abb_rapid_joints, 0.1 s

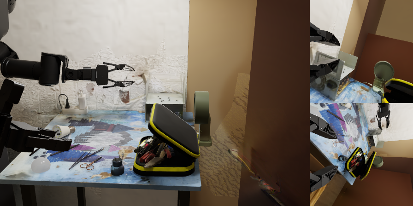R joints 43 -31 -11 -129 -15 10 37, 313 -196 146, 62 67 -40, 73 -68 0, 74. L joints 23 24 -7 -119 -56 21 6, 474 292 198, 100 7 -5, -2 -27 -96, 38. Camera 543 -989 515, 1 95 -32, 100 -2 0
T_ROB_R: MoveAbsJ [43.5,-31.3,-11.3,-128.6,-15.2,10.0,36.9], vmax, fine, tool0;
T_ROB_R: g_MoveTo 73.7;
T_ROB_L: MoveAbsJ [22.7,23.9,-7.3,-119.5,-55.7,21.0,6.0], vmax, fine, tool0;
T_ROB_L: g_MoveTo 37.8;

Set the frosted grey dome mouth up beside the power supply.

T_ROB_R: MoveAbsJ [45.5,-34.3,-8.3,-124.1,-11.6,2.6,41.8], vmax, fine, tool0;
T_ROB_R: g_MoveTo 73.9;
T_ROB_L: MoveAbsJ [17.1,23.0,-15.9,-118.7,-79.0,35.9,-7.7], vmax, fine, tool0;
T_ROB_L: g_MoveTo 38.1;
